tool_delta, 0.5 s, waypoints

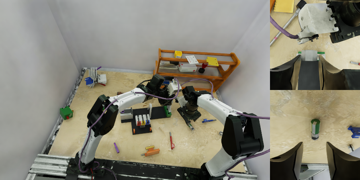R 356 753 348, 14 99 8, 88 -16 44, 46. L 227 674 446, 86 50 11, 12 0 -99, 34. Camera 819, 1 79 62, 100 -2 0

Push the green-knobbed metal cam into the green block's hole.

R500500500501501500499 L499498502501500499482
